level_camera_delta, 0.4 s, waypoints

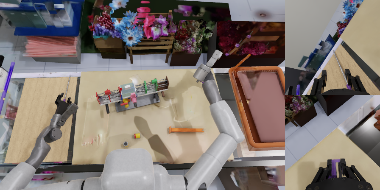R 395 1035 609, 39 79 48, 80 -3 -60, 20. L -462 1035 442, 1 28 96, 58 78 -24, 43. Camera 1125, -1 92 40, 100 1 0

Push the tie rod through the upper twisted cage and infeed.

R500500500500500500480 L453526489482473464500
